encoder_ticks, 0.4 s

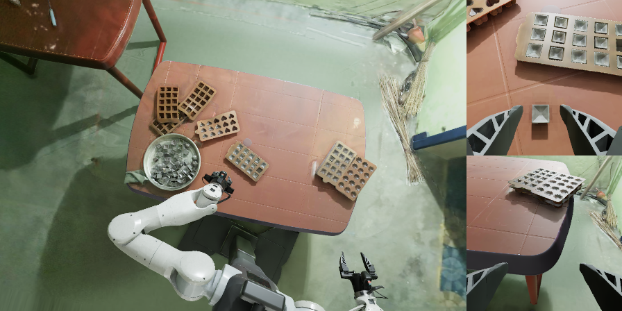R joints -129 -76 150 -122 6 29 72, 249 -409 103, 75 29 -59, 37 -93 1, 82. L joints 53 -5 -28 -132 -110 28 48, 358 261 63, 50 -6 -87, -11 -99 0, 43. Camera 294 185 1318, 14 6 -99, 39 -92 0
579,1180,3749,661,2116,2373,2862,82,2656,1993,1731,547,801,2370,2590,43

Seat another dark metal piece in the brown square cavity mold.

579,1180,3749,661,2116,2373,2862,82,2665,1989,1740,555,819,2360,2584,44
